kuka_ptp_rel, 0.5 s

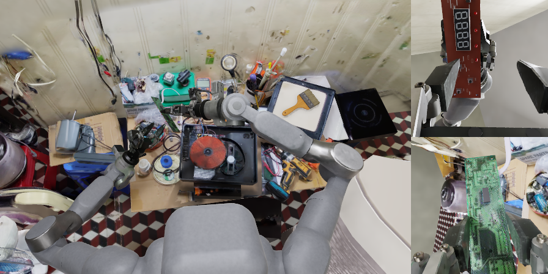R joints 17 54 -44 94 147 -29 31, 556 130 382, 28 81 -52, 29 -59 -76, 40. L joints 27 -38 38 -78 -135 28 72, 505 161 376, 41 -65 64, -30 57 77, 59. Camera 5 19 1322, 43 -3 -90, -5 -100 1

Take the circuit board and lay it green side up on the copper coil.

R: PTP_REL {A1 -1.15, A2 -4.41, A3 -3.75, A4 8.83, A5 -7.10, A6 5.80, A7 6.94}
R: GRIP(25.4)
L: PTP_REL {A1 1.17, A2 0.48, A3 0.43, A4 1.86, A5 1.74, A6 0.76, A7 3.29}
L: GRIP(59.9)
